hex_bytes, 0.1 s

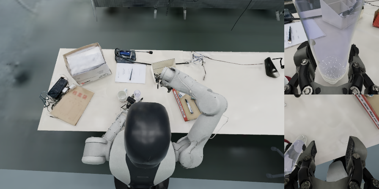R 186 1044 402, 6 100 6, 87 -2 -49, 62. L -29 1187 375, 53 5 85, 85 0 -53, 62. Camera 1277, 0 95 31, 100 0 0

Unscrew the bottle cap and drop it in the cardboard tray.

7637197528017D67857917F47FD800800800800D1C
